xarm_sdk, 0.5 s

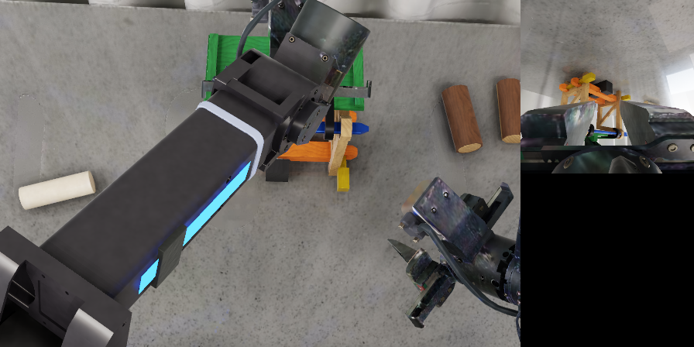R 358 -154 124, 45 57 -69, -78 62 1, 31. L 522 -19 161, 57 0 -82, 2 100 2, 14. Camera 163 2 834, 35 1 -94, 2 -100 0
right.set_servo_cartesian([358.3, -154.1, 123.8, 179.4, 46.7, -128.9])
right.set_gripper_position(314)
left.set_servo_cartesian([522.2, -18.7, 161.0, 178.8, 34.5, 178.3])
left.set_gripper_position(139)

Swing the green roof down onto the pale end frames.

right.set_servo_cartesian([358.5, -154.0, 124.1, 179.4, 46.8, -128.9])
right.set_gripper_position(319)
left.set_servo_cartesian([525.0, -15.5, 154.1, 179.2, 24.1, 179.2])
left.set_gripper_position(0)
